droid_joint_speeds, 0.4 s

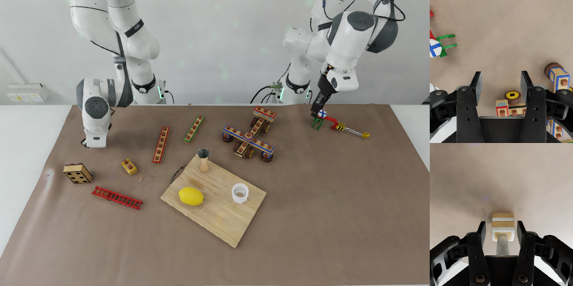R joints -19 0 11 -142 -32 124 -40, 385 -552 25, -28 -40 -87, 82 -57 -1, 49. L joints -36 -30 20 -138 11 111 -70, 400 342 220, 0 0 -100, 77 -64 0, 49. Camera 1043 -50 897, -59 1 -81, 1 100 1

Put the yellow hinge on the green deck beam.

[0.00, 0.00, 0.00, 0.01, 0.01, -0.01, 0.00, 0.44, 0.00, 0.00, 0.00, 0.00, 0.00, 0.00, 0.00, 0.43]
